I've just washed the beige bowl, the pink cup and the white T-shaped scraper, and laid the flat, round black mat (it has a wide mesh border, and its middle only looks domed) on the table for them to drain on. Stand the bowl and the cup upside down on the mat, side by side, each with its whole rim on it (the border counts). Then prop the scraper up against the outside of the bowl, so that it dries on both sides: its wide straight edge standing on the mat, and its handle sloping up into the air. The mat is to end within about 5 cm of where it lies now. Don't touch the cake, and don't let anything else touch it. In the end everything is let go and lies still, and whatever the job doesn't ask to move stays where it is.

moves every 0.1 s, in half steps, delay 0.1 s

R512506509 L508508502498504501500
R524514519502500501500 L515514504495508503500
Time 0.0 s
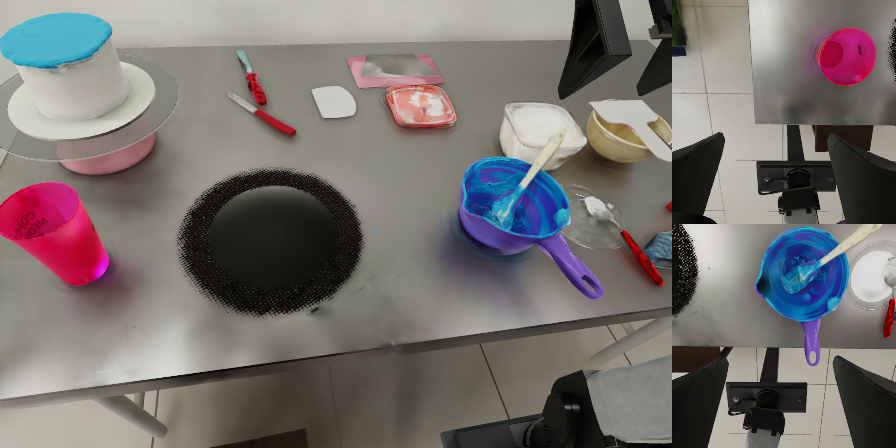C552 R567554333491588547598500519087 L394555304493588547599500515087

R545524534506500502500 L531526508491516504486
R556528548508498502500 L540532513488520507486
R556530548506496502500 L542532513487522509491
R555530550506492502493 L542534515485522509487
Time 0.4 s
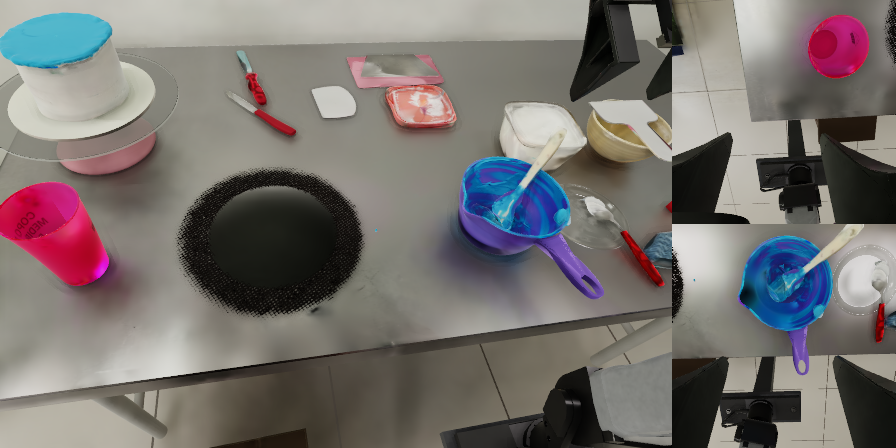C552 R575558337493587549599500514087 L400559304496591542600502506074

R557530552508492502493 L541536517485522511488
R561530553510492501500 L545540518485522511493
R541522540506492502500 L532530512489516510500
R542522538506490502500 L532528512489516510488
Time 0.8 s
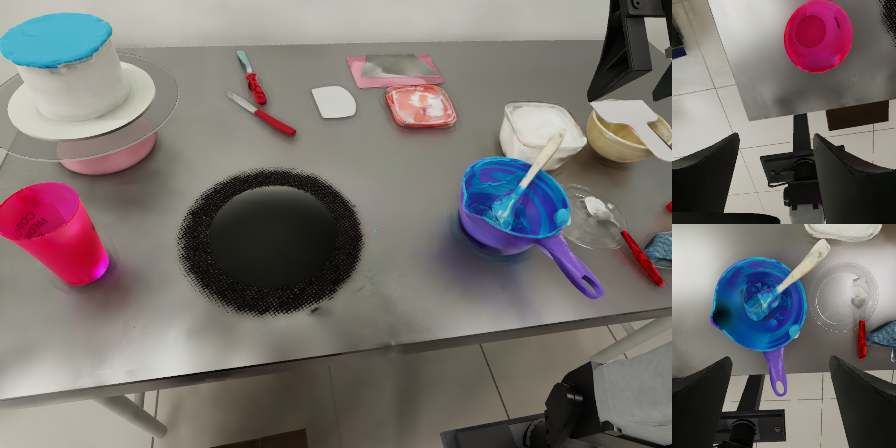C552 R585563345493585552599500513081 L408565306498594535600505493062

R550520548508492502500 L535530515489518510487
R562524555510494501500 L547538518485522509492
R547516543508494502500 L533532515490516508500
R546510545510492501494 L532532512490518508490
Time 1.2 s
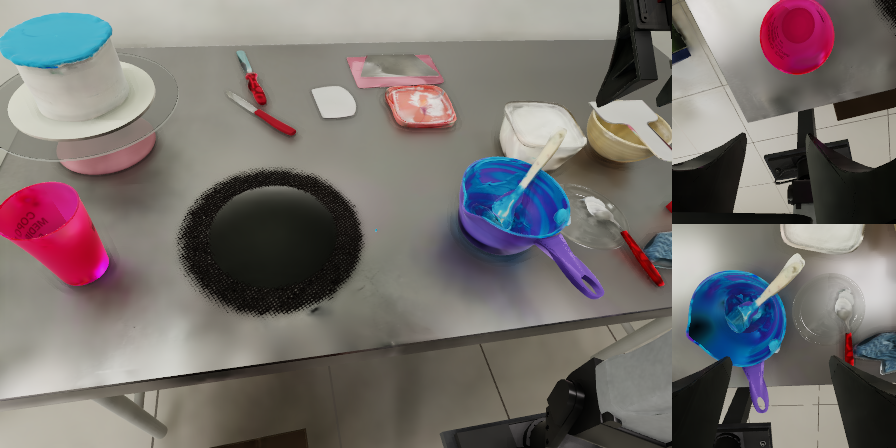C552 R594569351492585552599501513081 L414569308498596528598507482050

R553504551515492500494 L534532513489520510490
R564506562517494498500 L542540515487524509494
R549500550515494500500 L529534514488518507500
R549498550515494500500 L524534510487520509500
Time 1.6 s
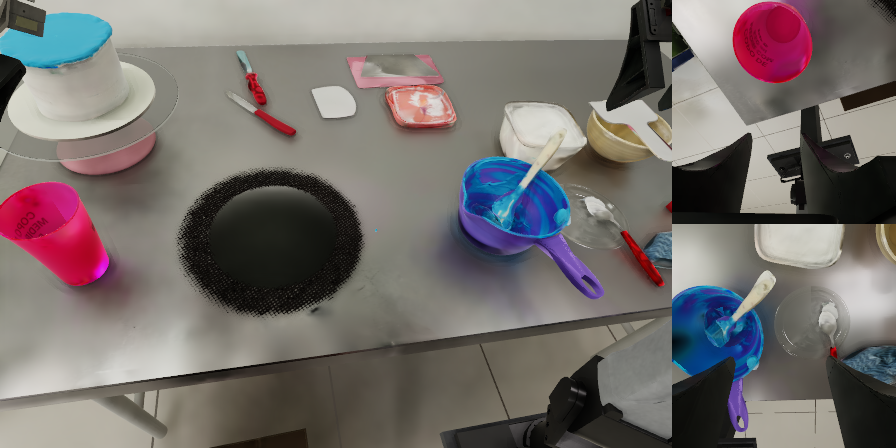C552 R602574357492584554599501513076 L420574309498598522596509472040

R555496558517494498500 L524536512489522510500
R568502565517496498500 L530542512487526509500
R551502549513496499500 L522536510490522508500
R551504549513494499493 L516536508490522508500
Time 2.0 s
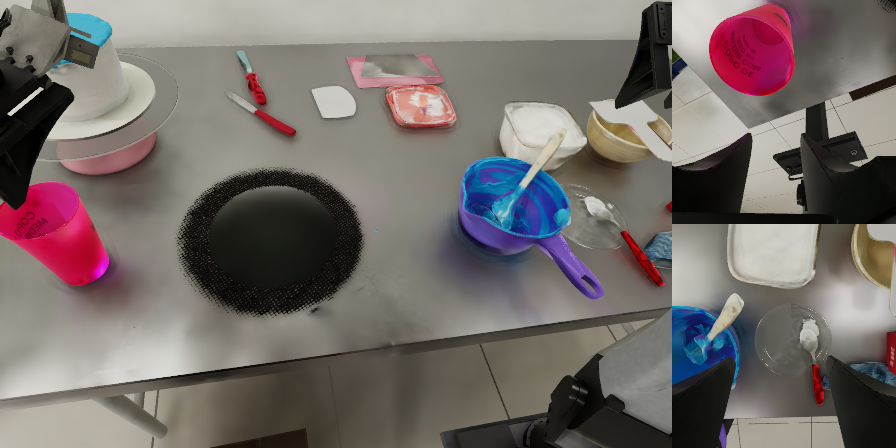C552 R611577364491582557599502513076 L425580311496599515592509462040

R558500556517494498493 L512538509490522508500
R570504564519496497500 L514544510487524509500
R553504549515496498500 L511536507490520508500
R551506549513494499500 L507528506492516506500
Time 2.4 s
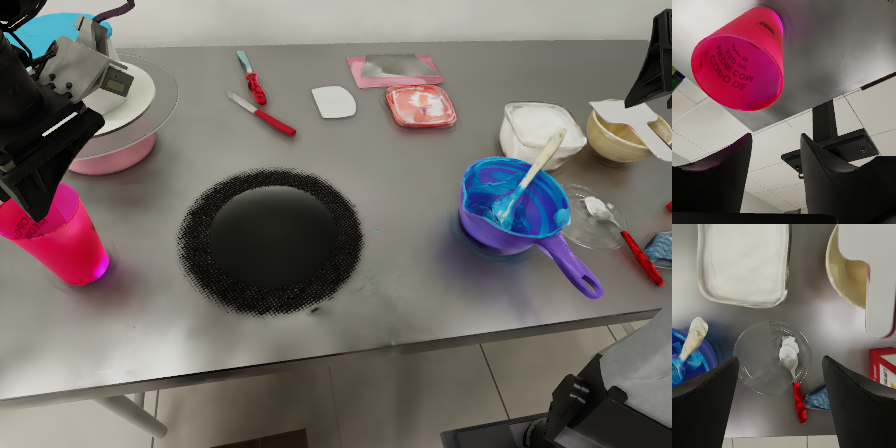C552 R620581371491580559599502512069 L427586312495599509588509453040

R556504554517494498500 L503520505495514505500
R567510559517496498500 L503522505495514505500
R554510545513496499500 L503520505497512505500
R552512547515496500500 L503516505497510503500
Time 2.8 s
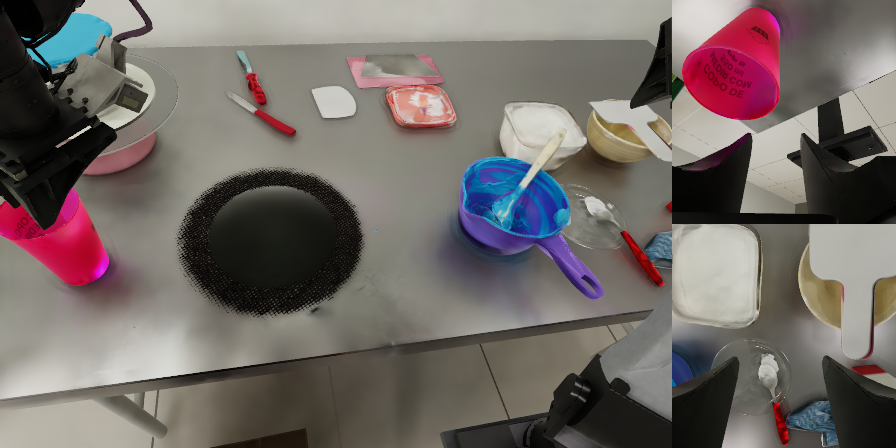C552 R629586378491578562599502512069 L427588312494600506585509448040

R555514551517496498500 L503510505499508504500
R562520555519496499500 L503508503499506502500
R551516542515496500500 L503508503
R542520536515496500500 L503508503
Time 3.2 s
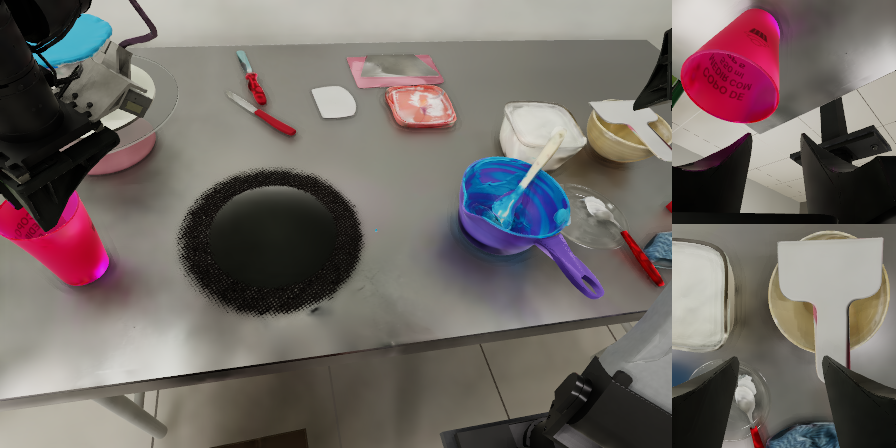C552 R637591384491575565599502511069 L427589312493600506584509447040

R537516534517496498500 L501506502
R534514536517496498500 L501504502
R530520526512496501500
R527520524510498501500
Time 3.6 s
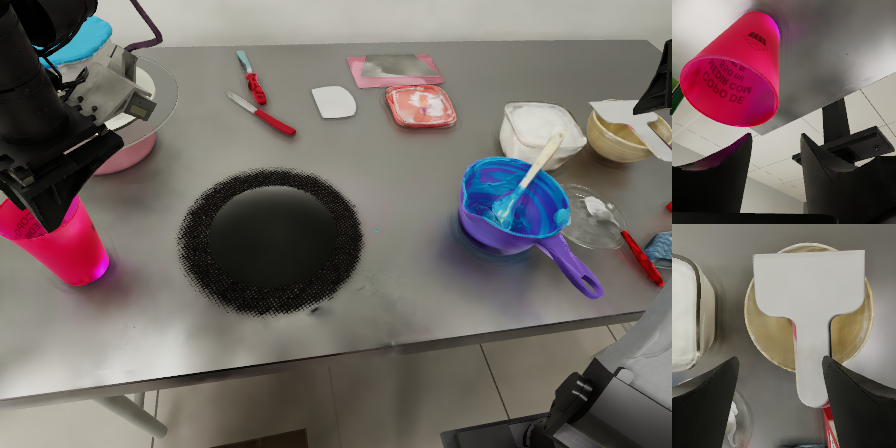C552 R642596388491572569599501511069 L427590312493600506583509445040

R523508523511498499500
R518500519513498499500
R516500517513498499500
R515508512510498501500
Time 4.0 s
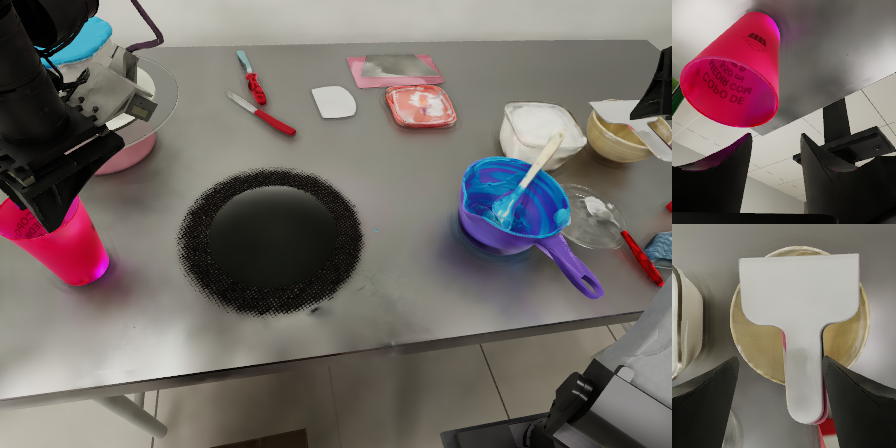C552 R644598391492570571599500511069 L427590312493600506583509445040

R511518505505498503500
R511518507505498503500
R509518506505498503500
R505520503
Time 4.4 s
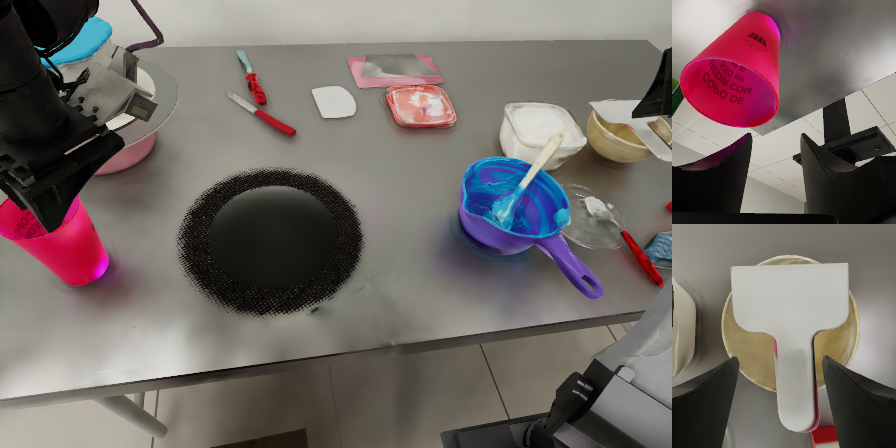C552 R646599392493568573599499511069 L427590312493600506583509445040

R504518501
R503512503
R505508503
R505508503
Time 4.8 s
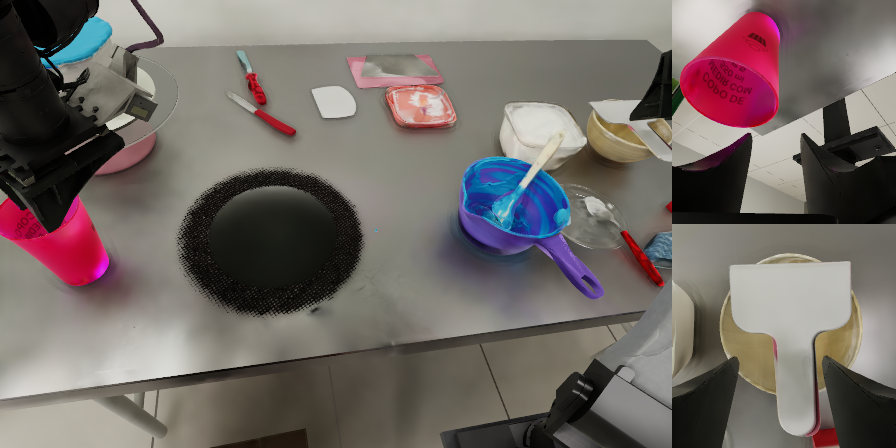C552 R646600392492568573599499512069 L427590312493600506583509445040

R506508502
R503506503
hold
R501494504
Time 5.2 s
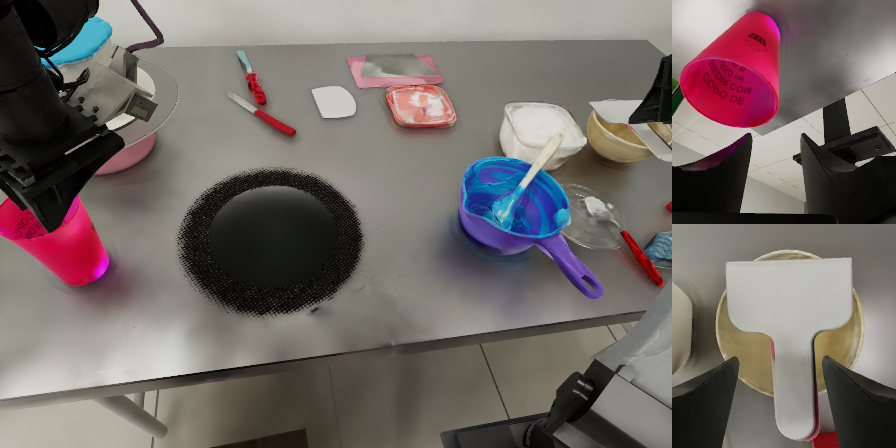C552 R647602392490567573599501512069 L427590312493600506583509445040

R499492504
R501492502
R501494502
R499494502
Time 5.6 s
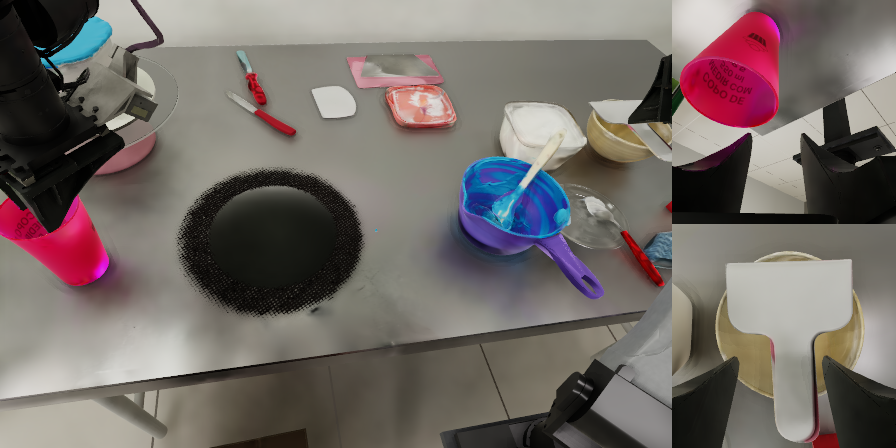C552 R647602392490567574599501512069 L428590312493600506583509445040

R499494502
R499494502
R499494502
R499494502
R499494502
R499494502
R500494500
R499494502
R500496500
R500494500
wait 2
R506498502500498500500
R512500503500496500500
R512526503
R513564499495494503500
R510584494493494504500
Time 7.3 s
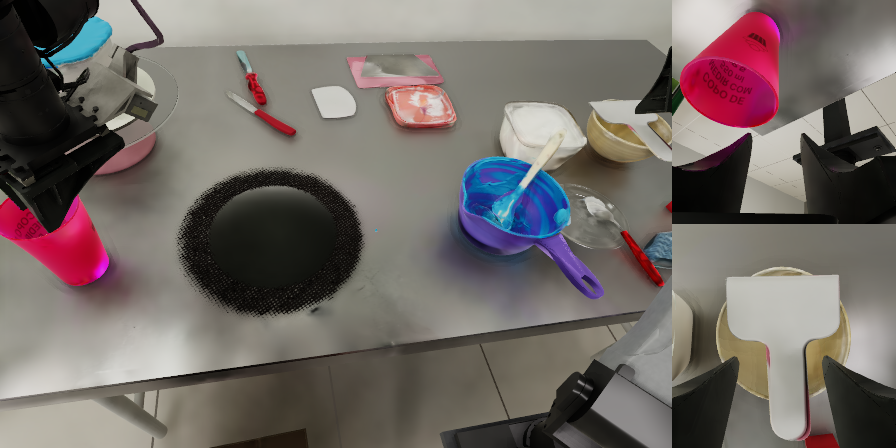C552 R648598394491565576599498513069 L428590312493600506583509445040

R505592489490494506500
R501572488493496504500
R497556487493496504500
R496544484492496506500
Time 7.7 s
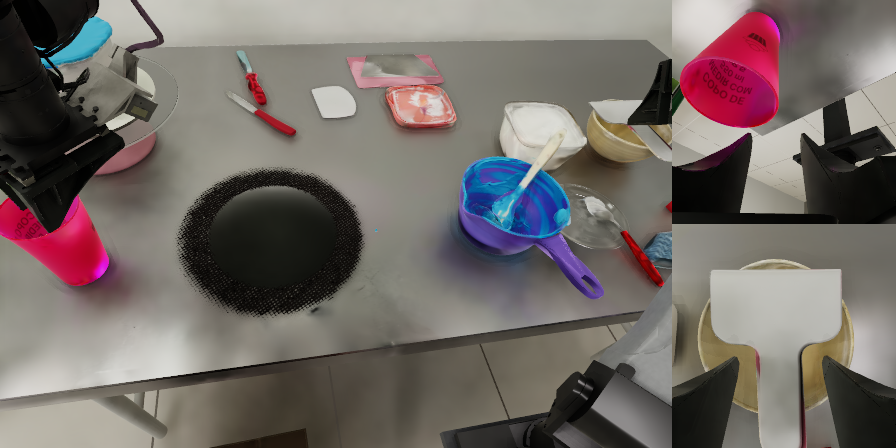C552 R649605395491565575599498514069 L428590312493600506583509445040

R497536487493496504500
R497536487495496505500
R497536487495498505500
R497534487493498504460
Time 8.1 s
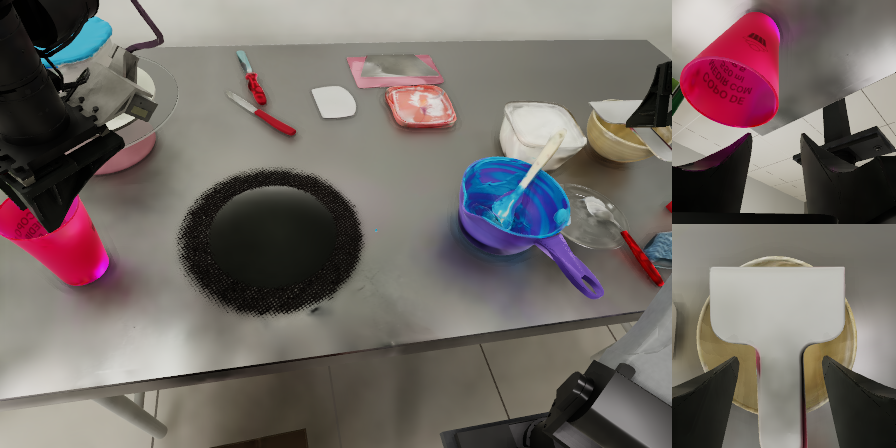C552 R649606394490565575599499515069 L428590312493600506583509445040

R500522494495498503460
R501510498498498501471
R500508500498500501481
R500508500498502501481
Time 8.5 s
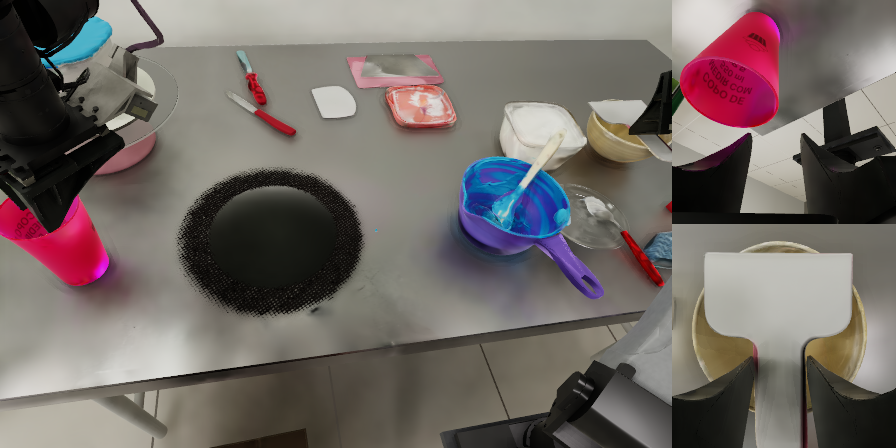C552 R649609393488566574599500516043 L428590312493600506583509445040

R500508500498502501481
R501498498
R500488500
R493458496
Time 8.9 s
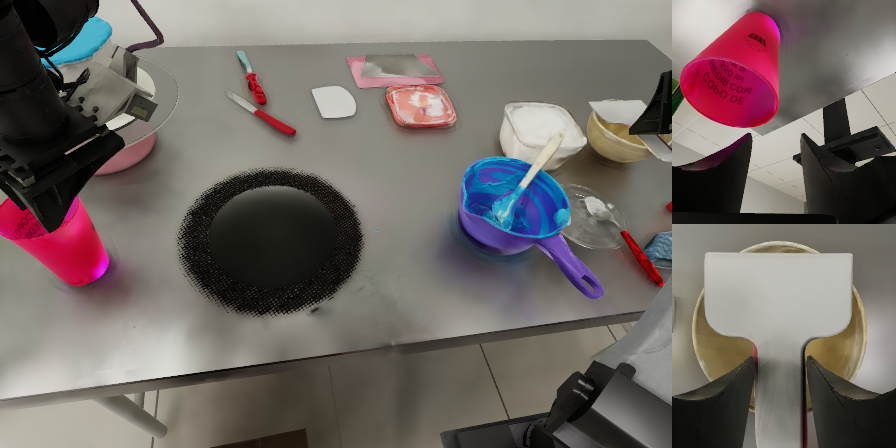C552 R649609393488567573599501516043 L428590312493600506583509445040

R488430497
R470398496501500496490
R454376501504500491490
R433366495505500489490
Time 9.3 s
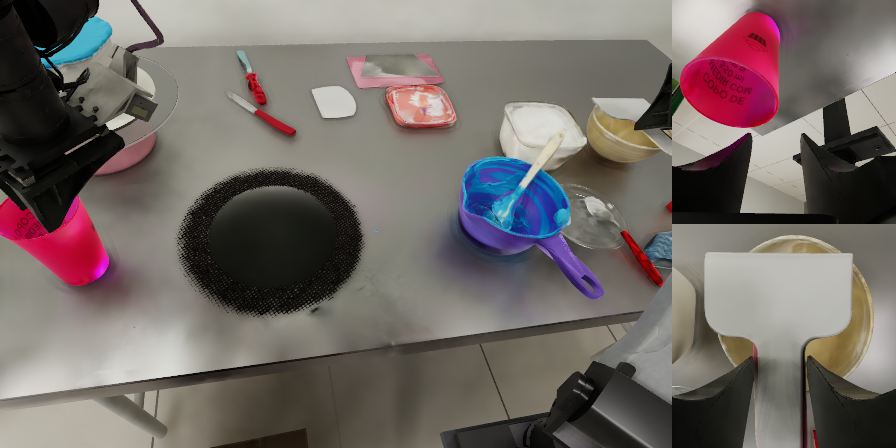C552 R646604390485570569599506515043 L428590312493600506583509445040

R407346492507500489490
R425354495511500488490
R419358487513502489490
R409382476508504494490
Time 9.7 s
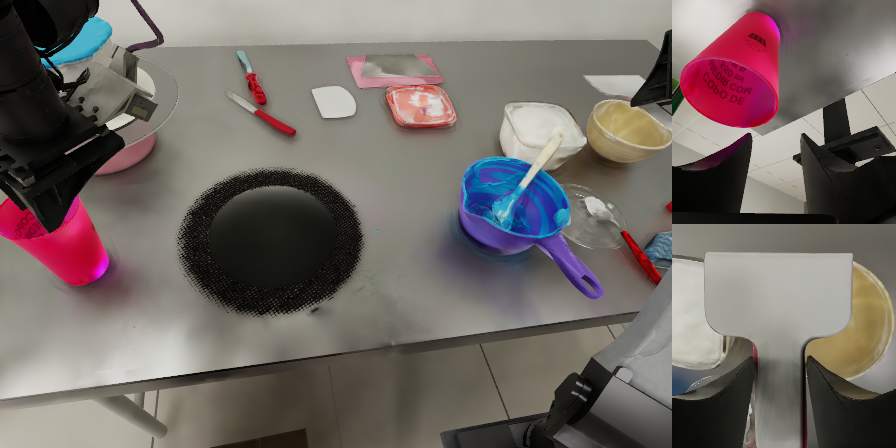C552 R634590389485571568598504518043 L428590312493600506583509445040

R406402471503506495490
R404402479506504493490
R410406481508504492490
R442422485510506494490
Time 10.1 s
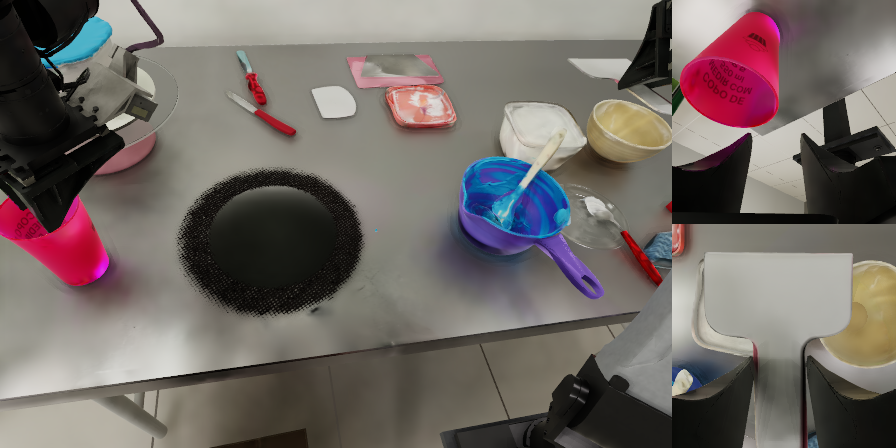C552 R620581385484573566598505518043 L428590312493600506583509445040

R441432481510506494490
R431438478508506494490
R414436473506504493490
R432434482510504494490
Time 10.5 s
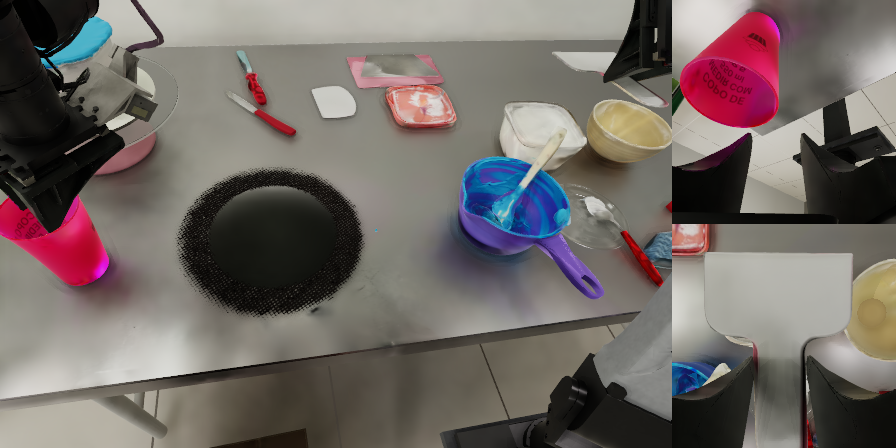C552 R610578383485574565598504518043 L428590312493600506583509445040

R435438481512504495490
R432450476510506494490
R419456471507506496490
R433454479509504496490
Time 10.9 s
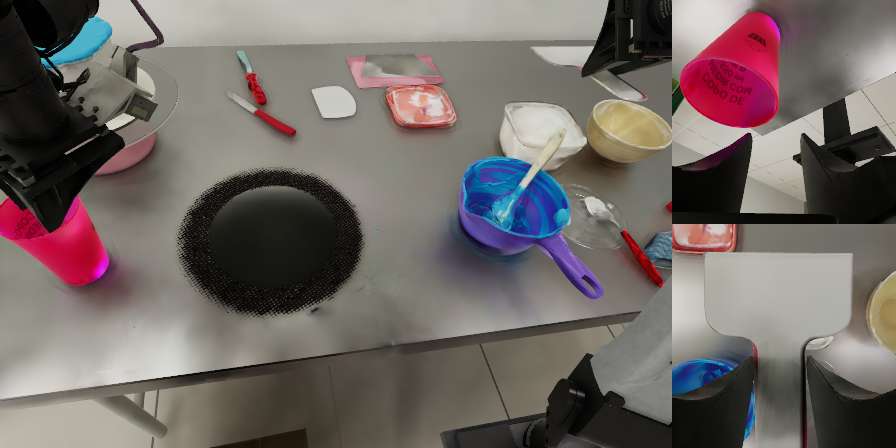C552 R599576381485575565598504519043 L428590312493600506583509445040

R435458479511506497490
R434466477512508495490
R421474469507508496490
R436468475509506496490
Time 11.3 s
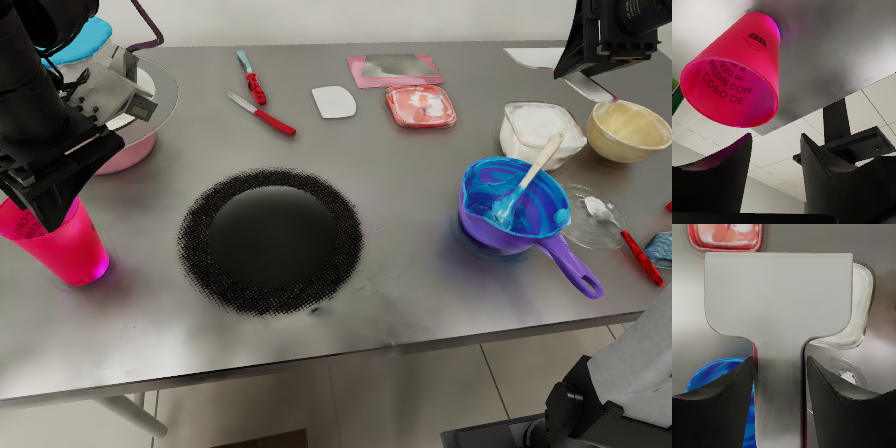C552 R587576378485575564598503520043 L428590312493600506583509445040

R442474477511506497490
R442484477511508497490
R429494471507508498490
R442484477509506498490
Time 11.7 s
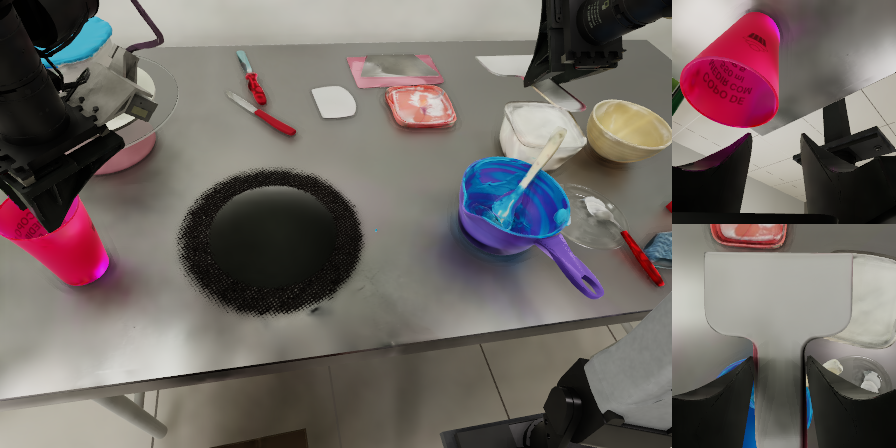C552 R576579376485576564598502520043 L428590312493600506583509445040

R448488478511508499490
R446494478511508497490
R435504473509508498490
R448494478509506498490
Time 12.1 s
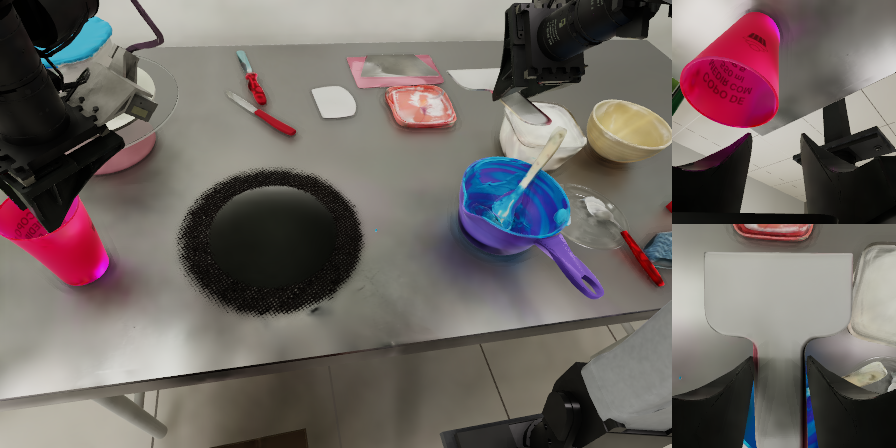C552 R566584373485576563598502521043 L428590312493600506583509445040

R456496480511508499490
R453500484513510499490
R440512478511508499490
R456502480510508501490
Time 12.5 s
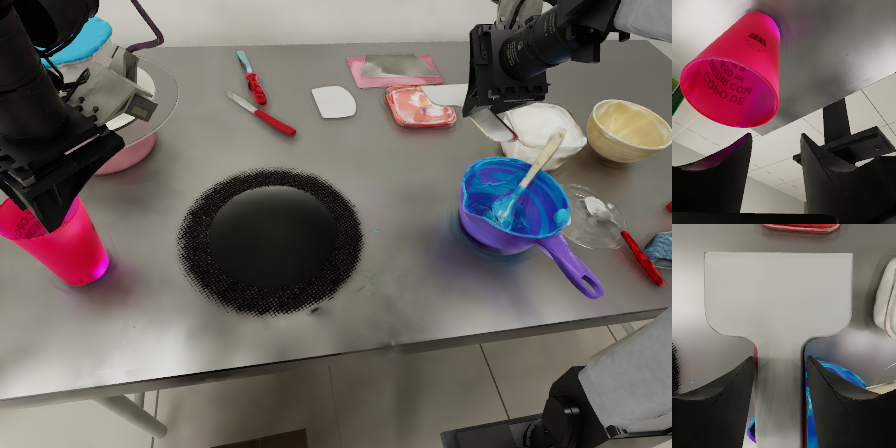C552 R556590371485577562598502521043 L428590312493600506583509445040

R459504481510508501490
R458508485512510501490
R445518482510508501490
R459506483508508500490
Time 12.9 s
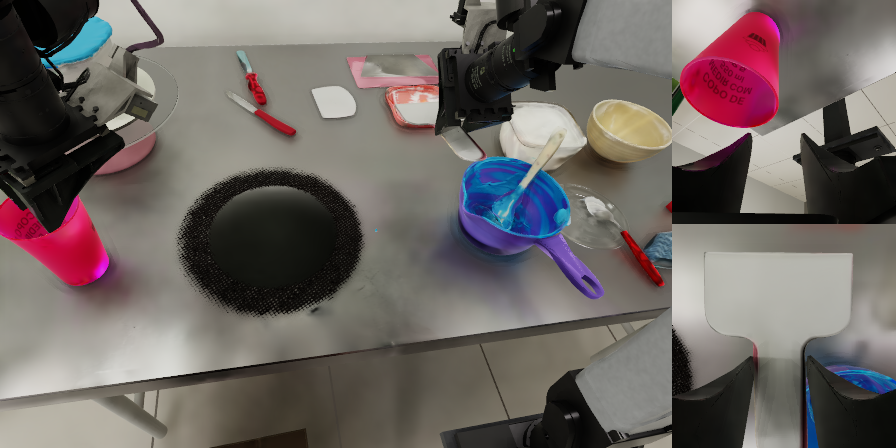C552 R548598368485577562598502521043 L428590312493600506583509445040

R464512487508508500490
R463524490510508501490
R453544484506506500490
R465534485502506499490
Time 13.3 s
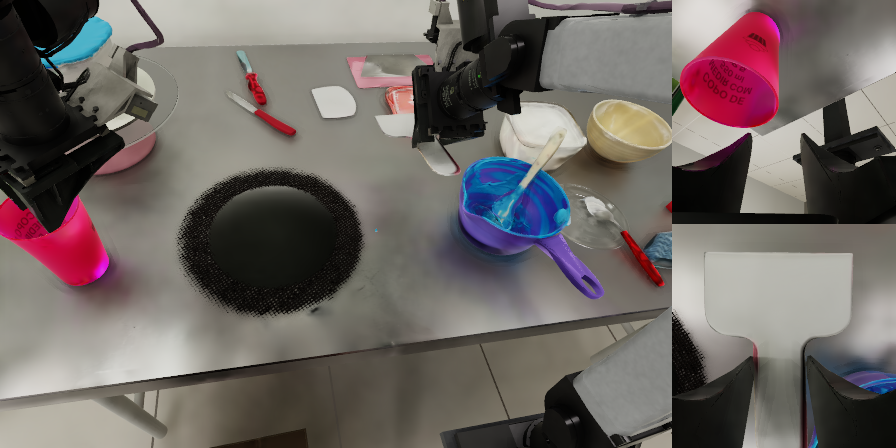C552 R540603367485576563598502522043 L428590312493600506583509445040

R472542487502508499490
R475542492504508499490
R474546489504508499490
R478538488502506499490
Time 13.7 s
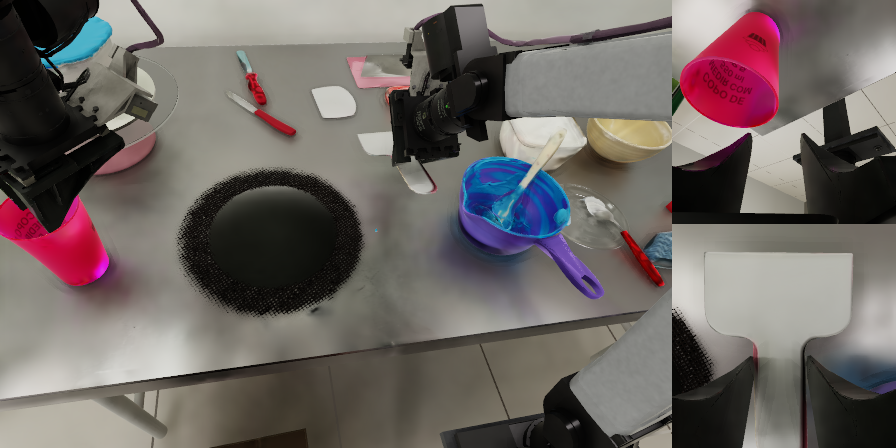C552 R534612365485577562598501522043 L428590312493600506583509445040

R486528492504506501490
R490518497506506502490
R493516496506506500490
R495514497504506499490
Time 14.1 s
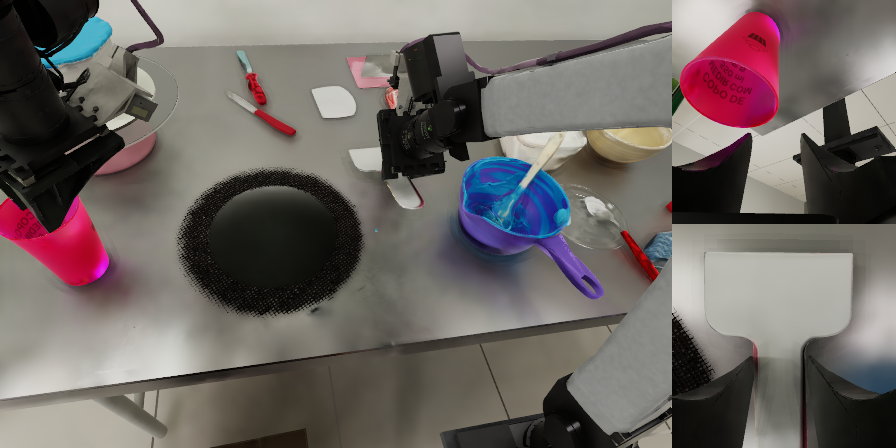C552 R531619364485578561598502521043 L428590312493600506583509445040

R495510497504506499490
R496506499506506500490
R497500497508504500490
R497500497506504500490
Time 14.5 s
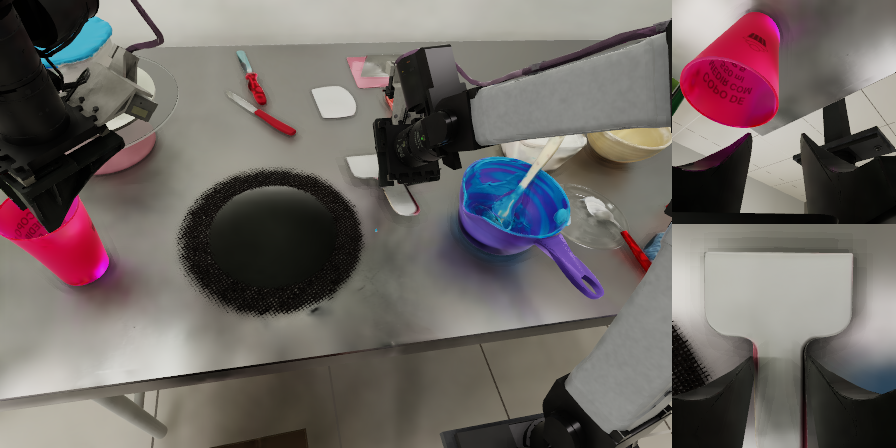C552 R531623364486578560598501521043 L428590312493600506583509445040

R499502498506504500490
R498500499506504500490
R499496498506504500490
R498492499506504500490
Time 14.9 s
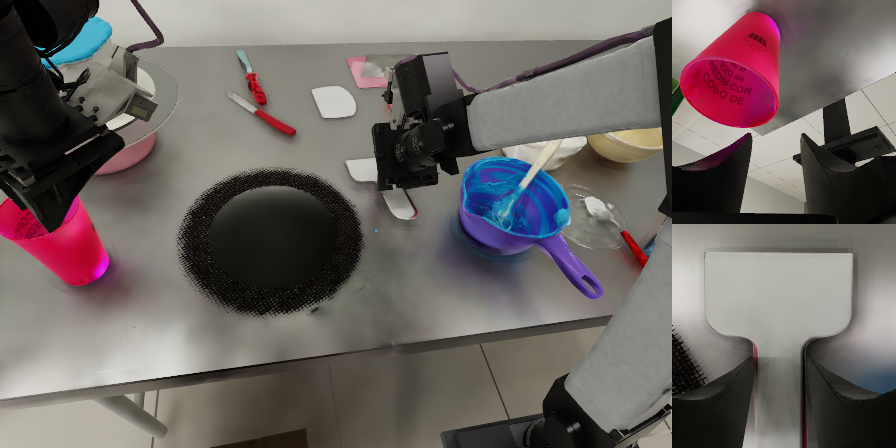C552 R531625364486579560598501521043 L428590312493600506583509445040

R499492498506504500490
R499492498506504500490
R499490498506504500490
R501490498506504500490
R501490498
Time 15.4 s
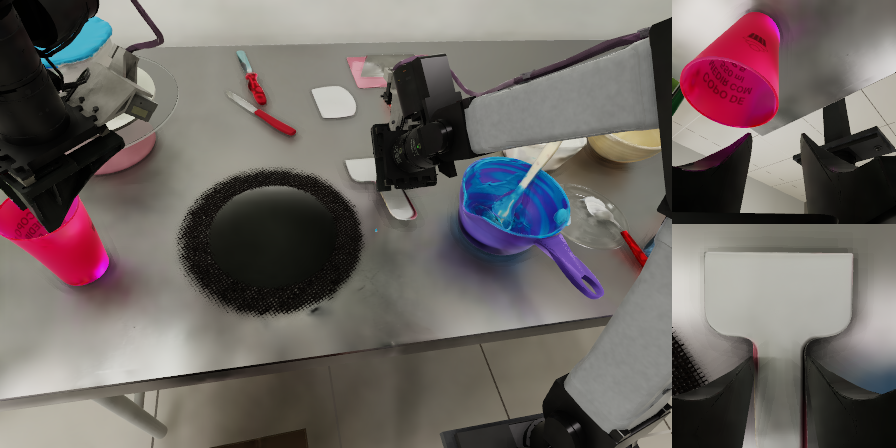C552 R530625364487578562598501520043 L428590312493600506583509445040

R502490499
R502490499
R502490501
R499490502
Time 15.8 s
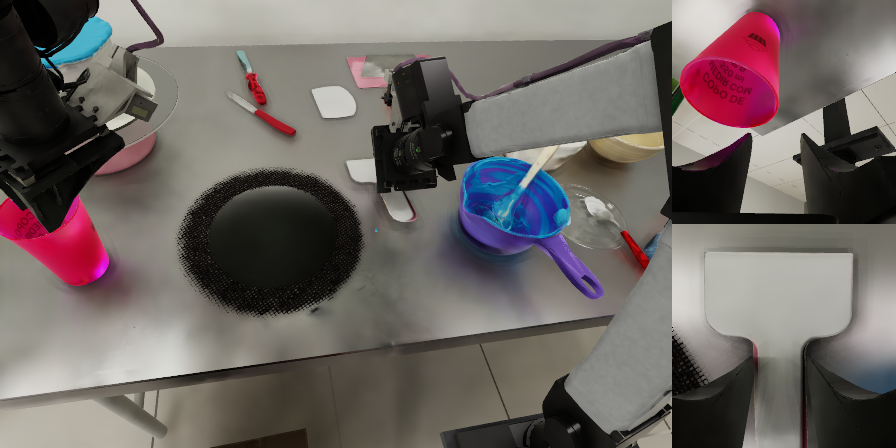C552 R531625363488577562598500519043 L428590312493600506583509445040

R499490504
R497492503
R497494503
R497496503
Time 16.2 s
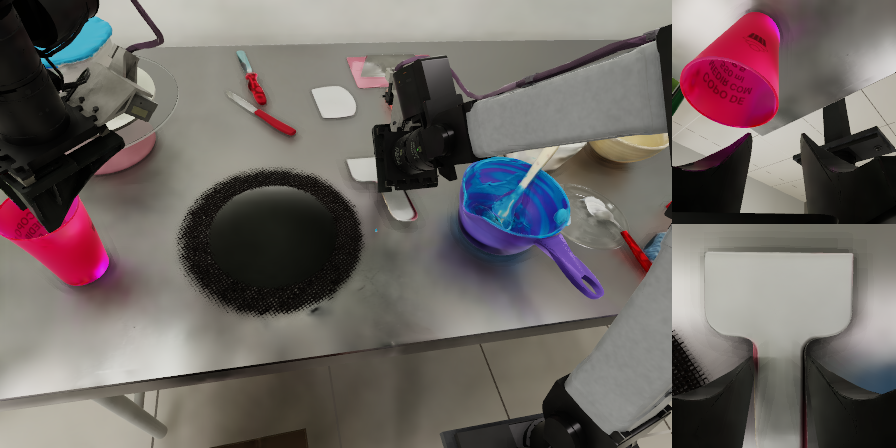C552 R531624363488577563598500518043 L428590312493600506583509445040

R497496503
R497496503
R497496503
R497496503
R497496503
R497496503
R497496503
R497496503
R497496503
R497496503
R499500504502498501490 L500506500
R499502504504496501490 L499514502
R499506504506496500490 L498532501
R502512501506494500490 L495550497
R506522491 L491560494
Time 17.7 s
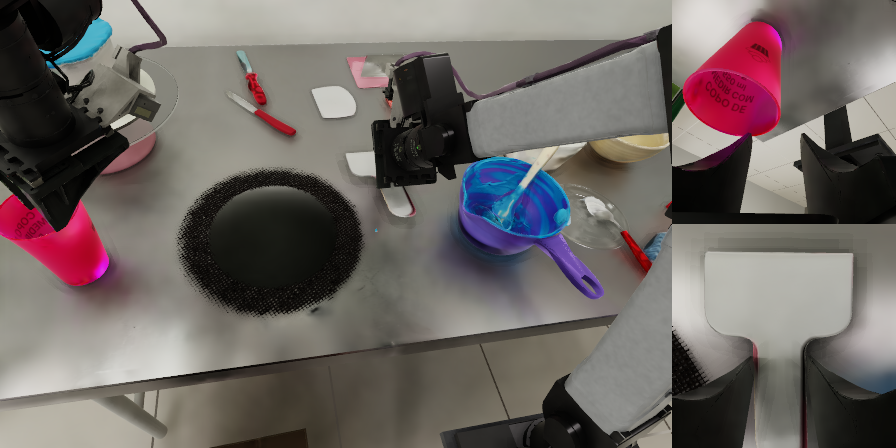C552 R530623365487574566598501519043 L428593314493599508583510445040

R508532484497496495490 L489564493
R510528484495498495490 L489552493
R508526484495498497490 L488542491495500503500
R508526484495498497521 L489526493
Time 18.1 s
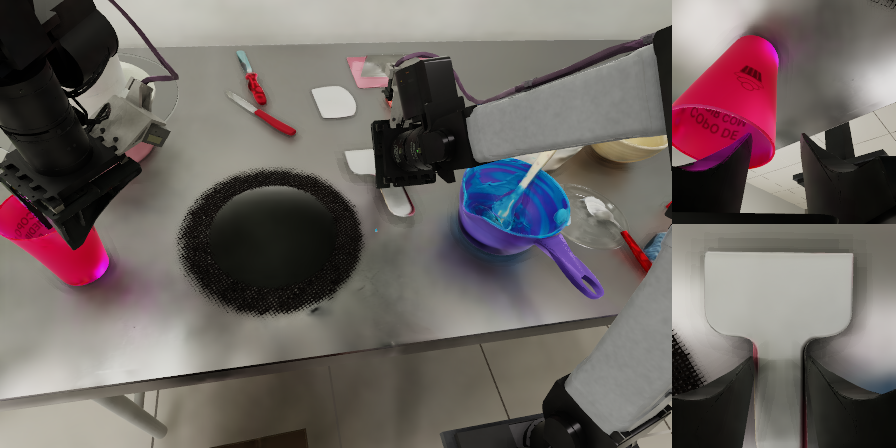C552 R530623366486572568598500520043 L428602314493599508583510445040

R508526484495498497521 L490516491
R508524486495498497517 L491510494
R508526484495498497500 L491508494
R505522487495498497500 L491508494
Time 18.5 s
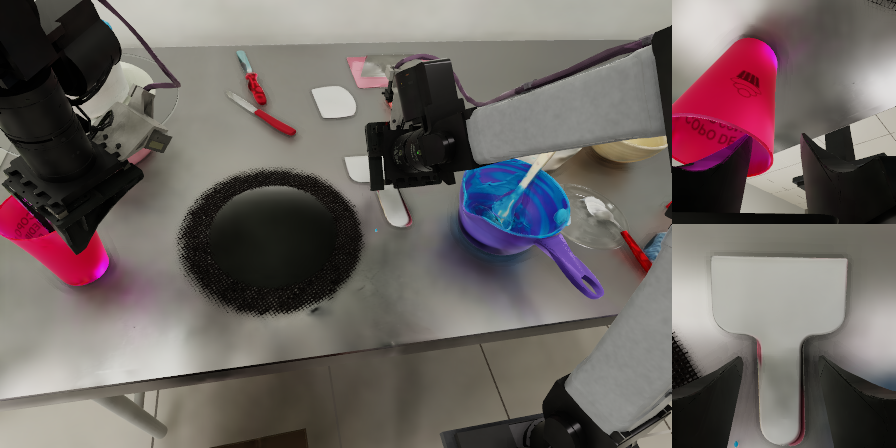C552 R530624365486573567598500520062 L428603314493599508583510445040

R504516491 L489508493
R503510497 L491508496
R503510497 L494504498
R502492499 L494502498
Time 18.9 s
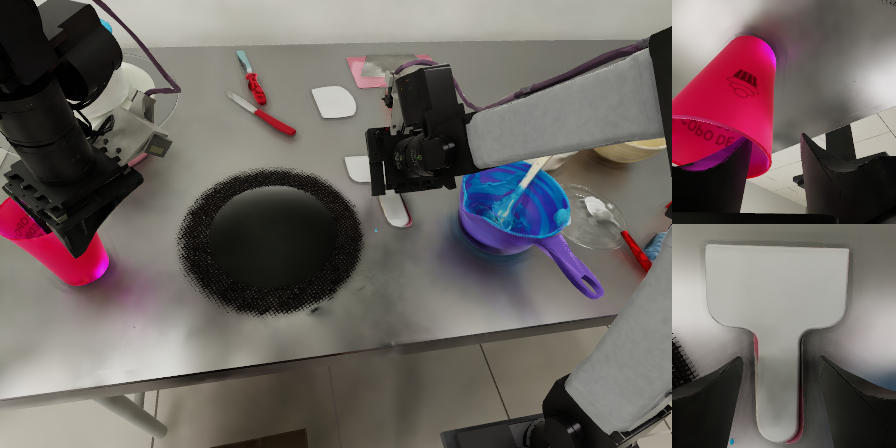C552 R531625364487574566598499521062 L428604313493600506582510444040

R502476501 L496502501
R499448504492504506500 L496502499498500499460
R492412516494506517500 L498500501500500500460
R481388526492512531506 L500500500500500500481
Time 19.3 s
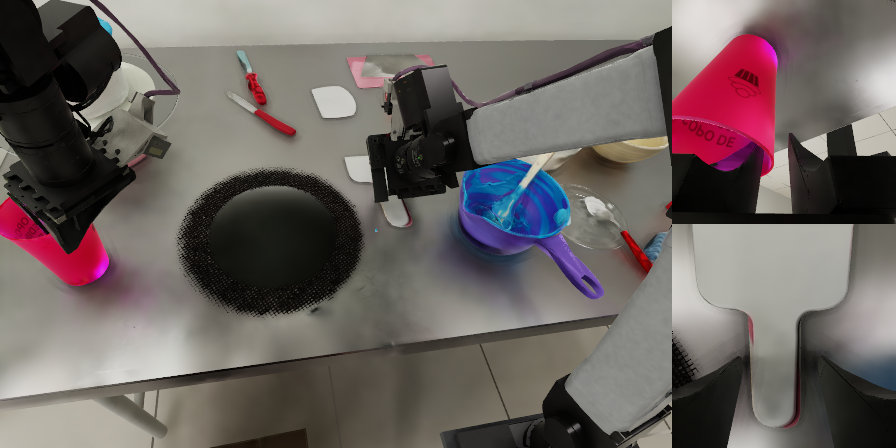C552 R532626360488580559598498521062 L427604313492600506582510444013

R478380529491520541506 L500500500500500500495
R474386522486524546508 L500500500500500500495
R470392513481524549505 L500500500500500500495
R463392507481526551507
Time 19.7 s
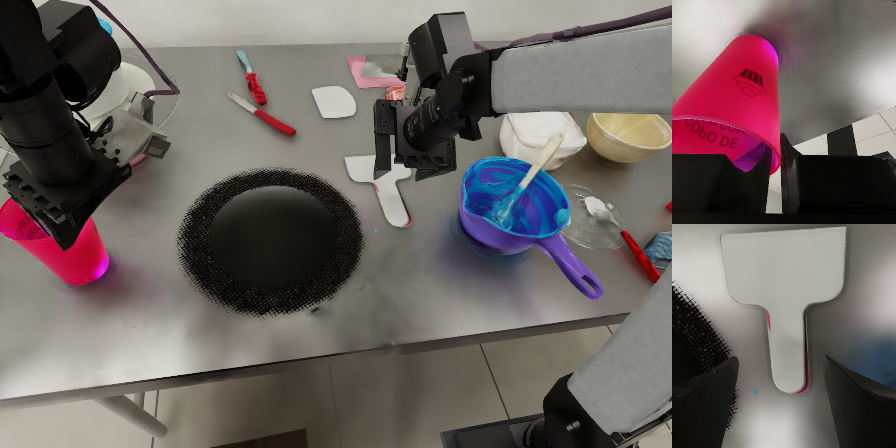C552 R530614360482584550598514513071 L427604313492600506582510444007

R460392504481526551500
R455396499477526550506 L500490500
R454396494477526550500 L500480500
R452402494475526549506 L502460501503498497495
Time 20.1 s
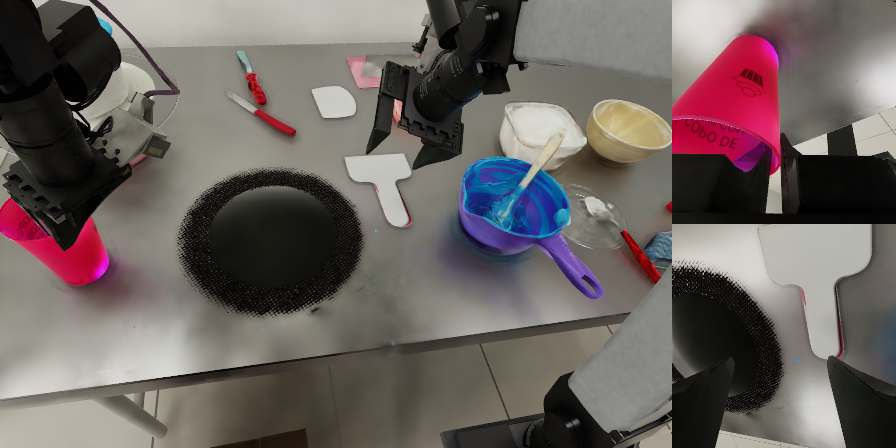C552 R526601358470587540594534498078 L427604313492600506582510444007

R453412490473526549505 L505440505508498494495
R449418489471526548506 L514424518522494485495
R448426486469526548500 L522418520531492477495
R446434486467526547500 L537416518539490469495
